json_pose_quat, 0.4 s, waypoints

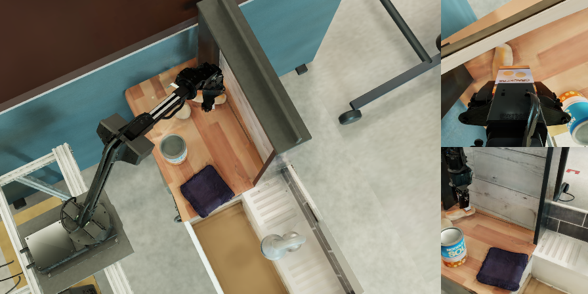R 388 161 177, -2 0 -100, -46 -89 1, 43. Camera 222 -214 1353, 11 20 -97, 88 -47 1
{"arm": {"position": [0.388, 0.161, 0.177], "rotation": [0.004, 0.971, -0.237, -0.010], "gripper": 0.043}}

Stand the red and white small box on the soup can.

{"arm": {"position": [0.363, 0.089, 0.178], "rotation": [0.006, 0.999, 0.019, -0.048], "gripper": 0.039}}
